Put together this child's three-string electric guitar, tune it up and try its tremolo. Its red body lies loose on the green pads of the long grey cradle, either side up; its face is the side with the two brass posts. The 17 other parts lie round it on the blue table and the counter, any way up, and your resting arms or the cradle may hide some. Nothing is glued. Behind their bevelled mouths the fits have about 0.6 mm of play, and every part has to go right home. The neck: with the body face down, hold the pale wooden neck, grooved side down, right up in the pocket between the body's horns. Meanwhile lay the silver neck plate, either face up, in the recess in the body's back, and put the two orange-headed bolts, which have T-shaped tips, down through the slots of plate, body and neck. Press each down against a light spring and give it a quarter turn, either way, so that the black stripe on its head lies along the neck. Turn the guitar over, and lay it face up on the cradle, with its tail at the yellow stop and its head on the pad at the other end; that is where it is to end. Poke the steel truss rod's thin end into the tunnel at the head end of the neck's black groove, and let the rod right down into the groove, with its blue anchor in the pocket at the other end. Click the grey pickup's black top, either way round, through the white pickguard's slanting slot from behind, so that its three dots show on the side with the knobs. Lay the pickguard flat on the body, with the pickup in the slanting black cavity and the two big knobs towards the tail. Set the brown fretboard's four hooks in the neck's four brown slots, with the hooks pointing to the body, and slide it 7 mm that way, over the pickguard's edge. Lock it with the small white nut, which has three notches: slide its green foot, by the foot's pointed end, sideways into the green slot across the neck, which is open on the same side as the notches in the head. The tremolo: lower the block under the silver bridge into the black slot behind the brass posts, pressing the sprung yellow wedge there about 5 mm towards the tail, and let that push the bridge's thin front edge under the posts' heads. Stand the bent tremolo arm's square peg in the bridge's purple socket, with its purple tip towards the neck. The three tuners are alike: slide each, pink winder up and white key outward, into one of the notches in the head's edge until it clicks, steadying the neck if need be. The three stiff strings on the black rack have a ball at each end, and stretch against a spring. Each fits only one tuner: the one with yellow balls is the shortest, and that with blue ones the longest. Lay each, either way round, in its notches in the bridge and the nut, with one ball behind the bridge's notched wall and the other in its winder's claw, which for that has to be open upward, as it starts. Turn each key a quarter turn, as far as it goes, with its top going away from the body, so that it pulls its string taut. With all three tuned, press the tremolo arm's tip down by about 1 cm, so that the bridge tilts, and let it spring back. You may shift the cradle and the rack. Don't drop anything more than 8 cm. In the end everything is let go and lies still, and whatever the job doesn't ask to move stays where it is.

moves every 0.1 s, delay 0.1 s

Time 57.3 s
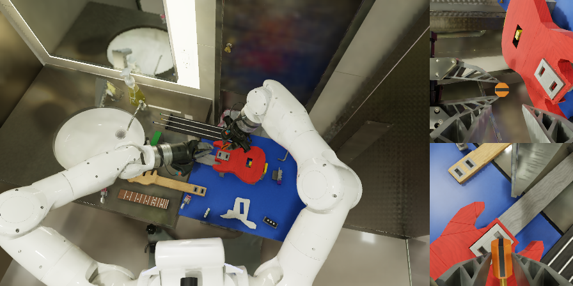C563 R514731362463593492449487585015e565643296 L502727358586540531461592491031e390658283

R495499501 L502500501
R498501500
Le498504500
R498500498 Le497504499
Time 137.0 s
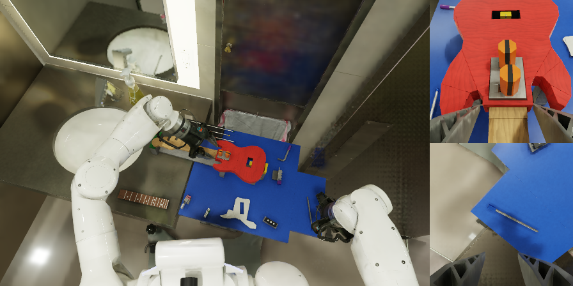C563 R592723294512599512451495587026e579633209 L505748363568571479471500404051e423675309

hold
hold
L502502500
L504504499
L505506498
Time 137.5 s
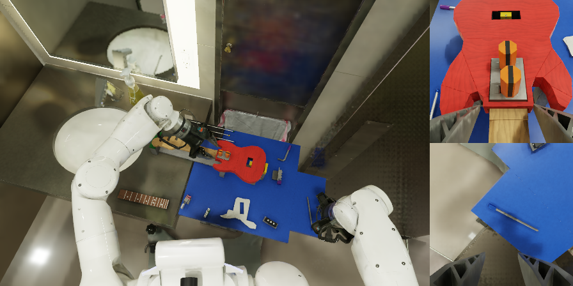C563 R592723294512599512451495587026e579633208 L506749364568571480471500404051e423675309

L504507497
L504507497500499501500
L503505498
L500502499
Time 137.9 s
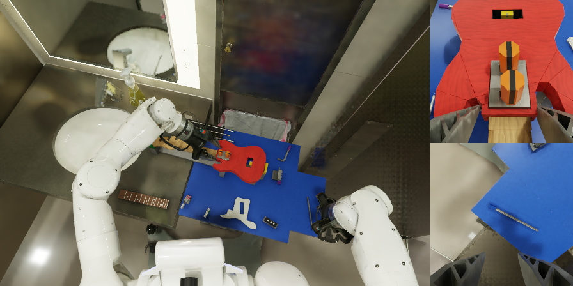C563 R593723294512599512451495587026e579633208 L508751363568571480472500404051e424676309

hold
hold
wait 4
L499500500500500500460
L500500500500500500460
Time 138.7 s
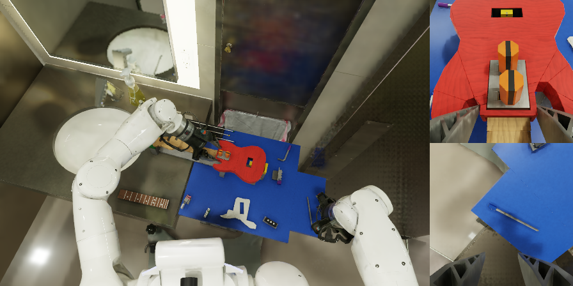C563 R593723294512599512451495587026e579633208 L508751363567571480472500404048e424676309

L500500500500500500460
L500500500500500500460
L500500500500500500460
hold
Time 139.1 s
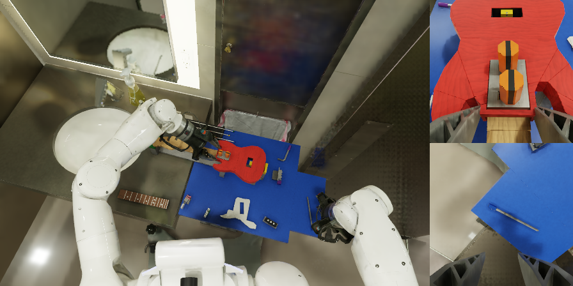C563 R593723294512599512451495587026e579633208 L508751363567571480472500404046e423676309

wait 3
L500496500
L500492500
L500482500
L502473500
L504479500
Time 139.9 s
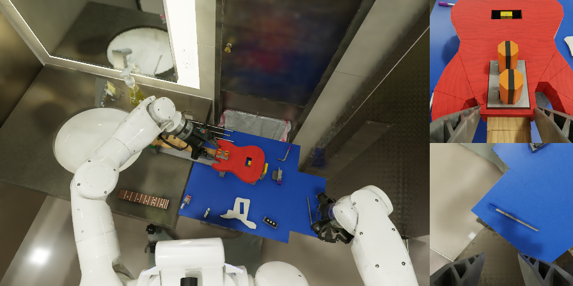C563 R593723294512599512451495587026e579633208 L507748363566572480472499404046e423674309

L505490500
L504496499
L503496499
L503496499
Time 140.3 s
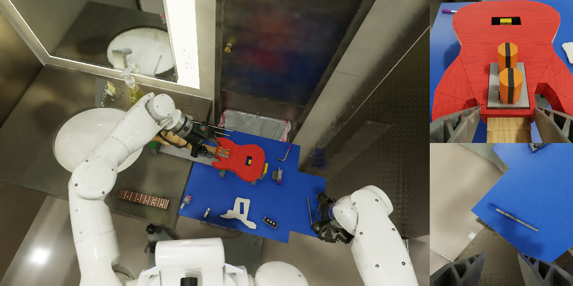C563 R593723294512599512451495587026e579633208 L507745363567572480472500404046e423672308

L504496500
L503497500
L502498501
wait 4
L498494499505503498490
L497488498510506497490
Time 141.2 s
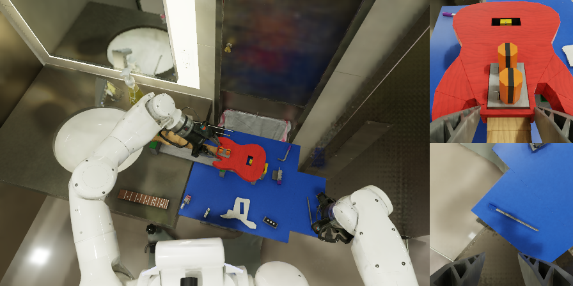C563 R593723294512599512451495587026e579633208 L508744363567571481471501404046e422672308

L496485497511507497490
L497485495511507497490
L496486496512507498490
L496486496512507498490
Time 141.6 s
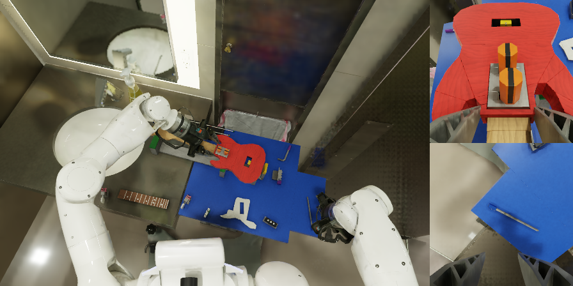C563 R593723294512599512451495587026e579633208 L506738362569571486463518409046e416667305

L497486496512507498490
L497486496512507498490
L497486496512507498490
L497486496511507498490
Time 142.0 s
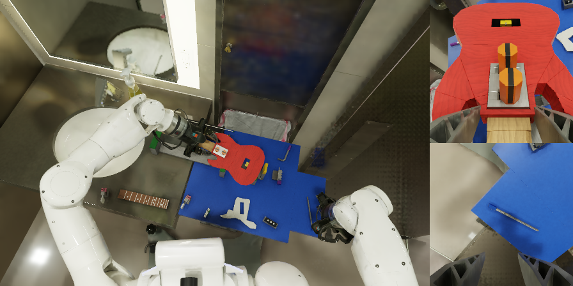C563 R593723294512599512451495587026e579633208 L504732361570571491454535418046e410663301

L497486497511507498490
L497485498512506498490e485498491
L497485498513506498490e484499490
L498485496512507498490
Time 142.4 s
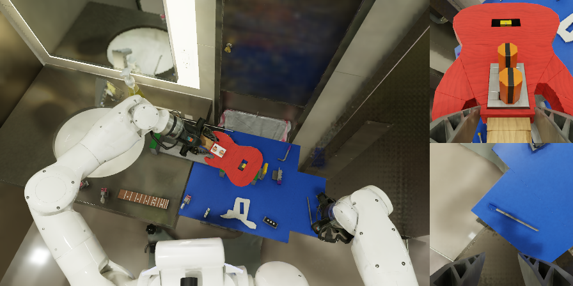C563 R593723294512599512451495587026e579633208 L502726360571571497448549430046e405661297

L498485496512507498490
L498485498512507499490
L498486498512507499490
L499486498512507499490
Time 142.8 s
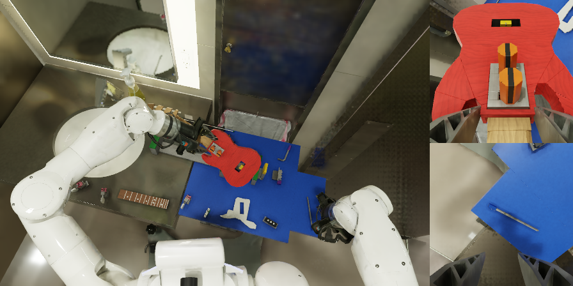C563 R593723294512599512451495587026e579633208 L501721359571570502442560445046e401659294

L498487499512507499490
L499486499512508499490
L499487500512507500490
L499487500512507500490
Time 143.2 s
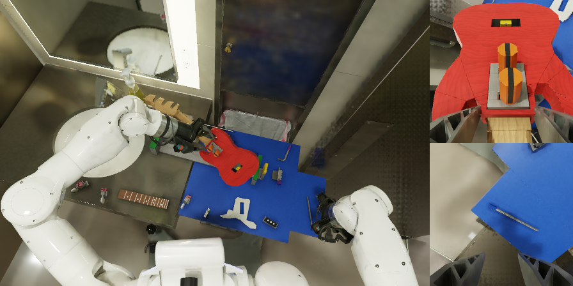C563 R593723294512599512451495587026e579633208 L500716358572569506437568463046e398658291

L499488500511508500490
L500488501511508500490
L500489502511508500490
L500488502511508500490
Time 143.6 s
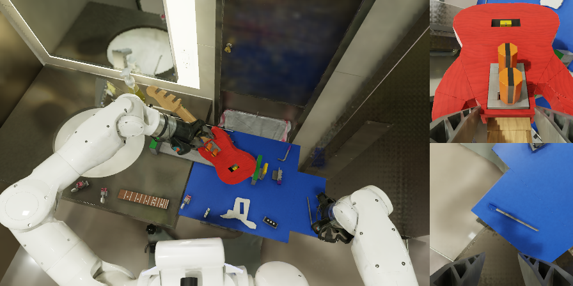C563 R593723294512599512451495587026e579633208 L500711358572569508433572482046e396658289

L500490503511508501490
L501490503510507501490e498507501
L501493503506504500490e498508502
L501495503506504500490
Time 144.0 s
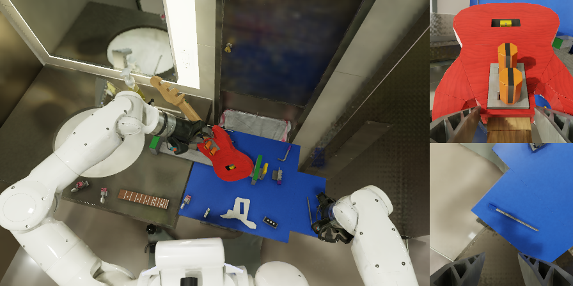C563 R593723294512599512451495587026e579633208 L500708359572569510431572500046e396659289

L500495504508506501490
L501494503506505500490
L501495504506506500490
L502495505507508501490
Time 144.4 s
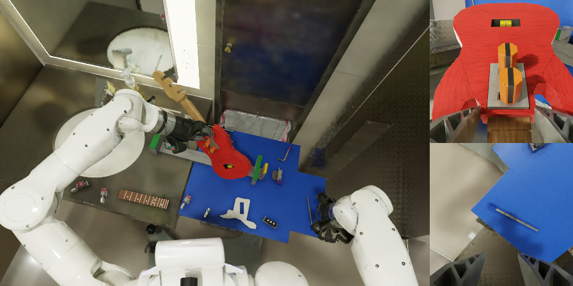C563 R593723294512599512451495587026e579633208 L500706360571569511430570513046e396660290

L502496505506505501490
L501497503
hold
hold
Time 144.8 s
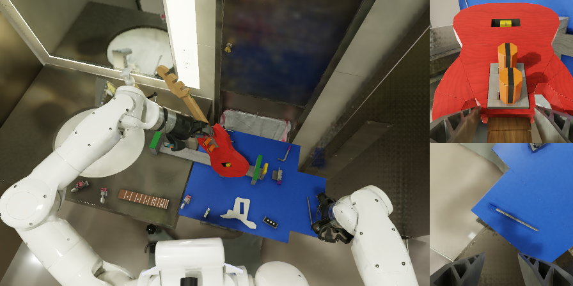C563 R593723294512599512451495587026e579633208 L500705361571570511430568522046e397660291

hold
hold
R490494509501496504507 L502498503503504500490
R480489518503492508507 L502497505507508502490
R477486523504491509511 L502496506509510502490
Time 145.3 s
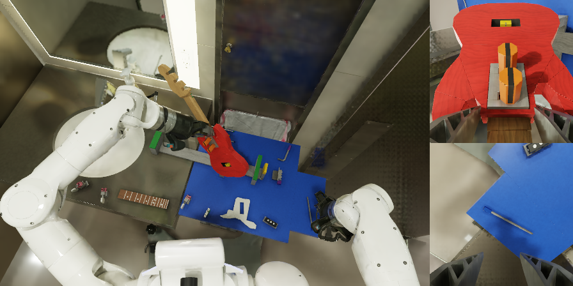C563 R590721296508599514447492585030e580634209 L500704361571570510430566527046e398659291

R477485522504492509507 L503495506509510502490
R478485522504492509510 L501496506508510502490
R478486522505491509508 L495497508509511504490e532449489
R477486522506491509511 L490499510510511504490e521474495
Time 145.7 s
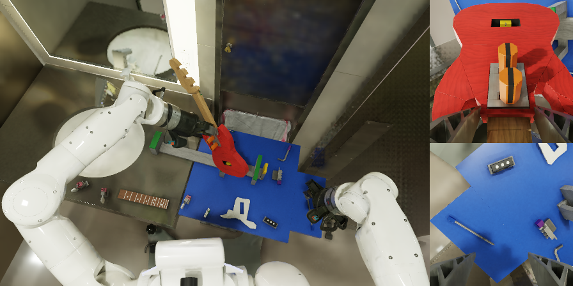C563 R580716305492598520439480576043e585636212 L503703362571570507435562545046e404650291

R476485523506491510507 L491498508510510503490e509492500
R476485523506491510510 L495496506509509501490
R477485523506492509508 L498496504509510500490
R476486522506492509510e521517515 L499496504508510499490
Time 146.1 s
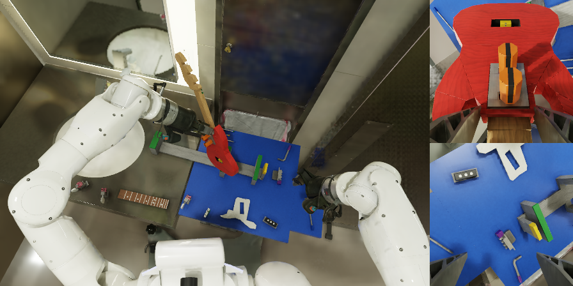C563 R570710314476594526433465566057e591639217 L501702364569572506442551563046e408645291

R476487522506492509507e523520516 L498496503508510499490e508494500
R475488522506492509509 L497496502509510499490e510489498
R475488522506492510506 L494498502509510500490
R474491521506492510508 L493499503508510500490
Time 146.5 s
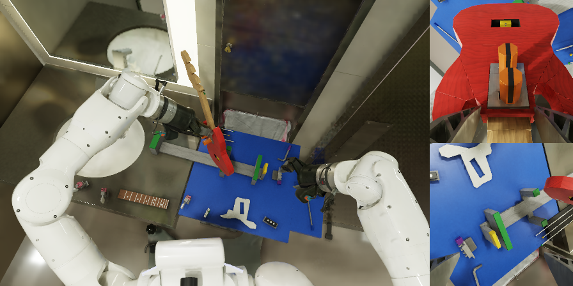C563 R559705322461587530432451554068e599646223 L500701364571570503454544577046e410645291

R475492521506492509506e520525522 L494499501508510499490
R474493520506492510507e521530525 L494499500509510498490
R474494520505492510500 L493500499508510498490e500498498
R473495520505492510505 L492500499508510498490e499499499
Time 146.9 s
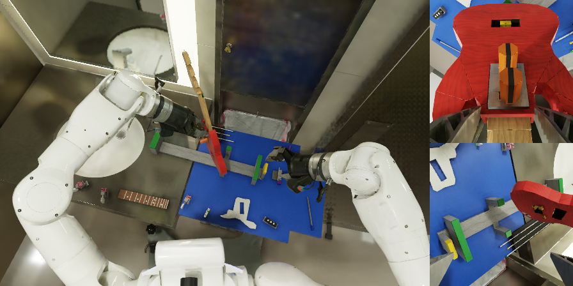C563 R548701331445578531434437541078e606655232 L499700363573568500468534588046e409646291

R472496520505492511500 L491500499509509498490
R472499518504493511500e511531528 L491499499509509497490
R473501518504493511500e507524526 L493500497508510497490
R472502518504493511500 L493500496508510497490
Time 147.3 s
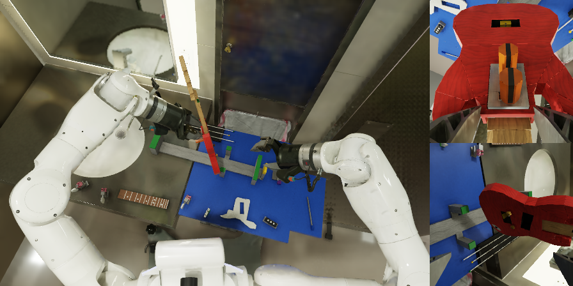C563 R536700338431566529440425528081e610664243 L495700362575566497483523596046e408646291

R472505517503493511500 L492499498509509496490
R473508515502493511500 L492499498509509496490
R474509515502494511500 L493500497509509496490
R473509515502494511500 L493500497509509496490
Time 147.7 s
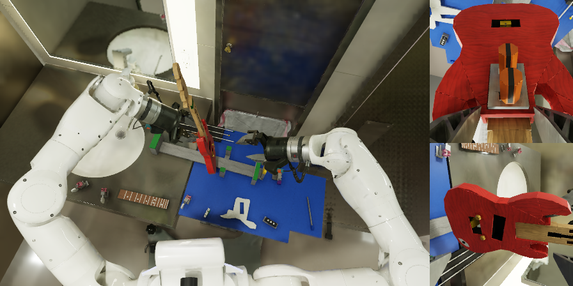C563 R524700345418552525452414518081e609663252 L492700360578563494498511599046e405649291

R472509515502494511500 L493499497509509496490
R485508509501497507500 L497500499505505498490
R488507508501497506500 L499499502
R484503511502497507500 L500499502
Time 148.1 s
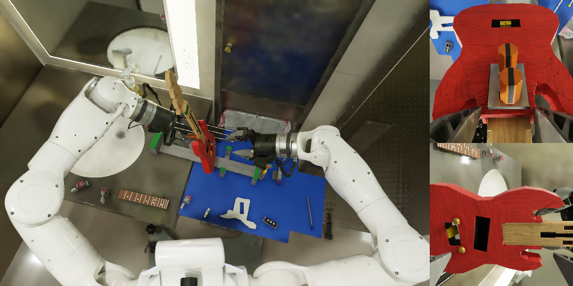C563 R515703350410539520462408512081e606662262 L490700358580560492509502600046e403650291

R483506510501497507500 L500500502
R491505506501498504500 L500500502
R494504505501499503500 L500500502
R492501506501499504500
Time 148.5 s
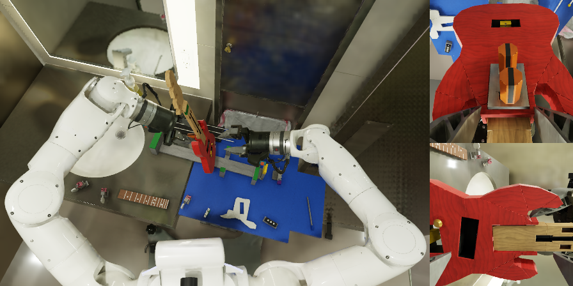C563 R509704353407531517470405508081e604663268 L490700358580560492509502600046e403650291

R492503506501499503500
R494503506501499502500
R495502505501499503500
R495502504
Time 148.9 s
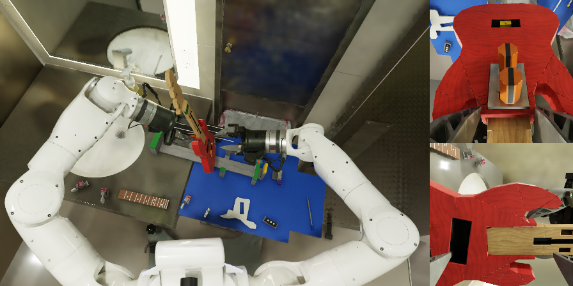C563 R506704354405527516474404506081e603664272 L490699359580560492508501600046e403650291

R496502504500500502500
R495501505501500502500
R497502504
R499501502
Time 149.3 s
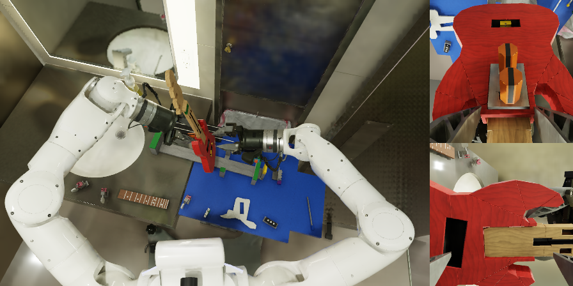C563 R504705356404524515477403505081e602665275 L490699359580560492508501600046e403650291

hold
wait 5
R493503503500499501500
R487505505
R488506504
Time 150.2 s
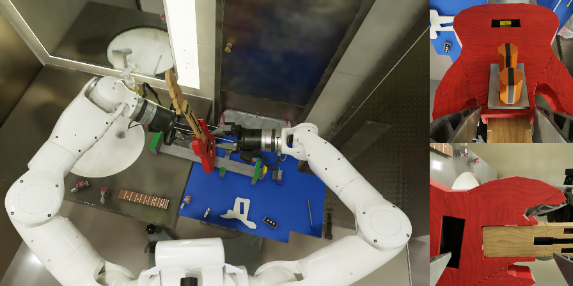C563 R502706357404523515477403505081e601665276 L490699359580560492508501600046e403650291

R490504503
R491502502
R492502501
R495501500
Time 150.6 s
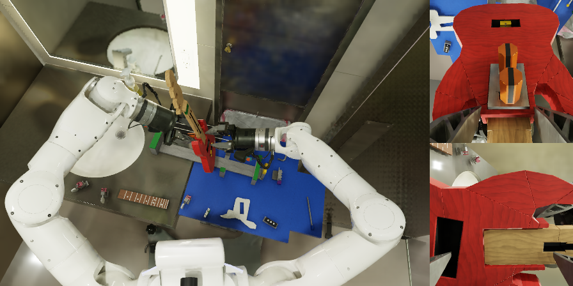C563 R498707358404523515477403504081e599664279 L490700359580560492508501600046e403650291

R495501499
R494501500
R493501500
R493501500
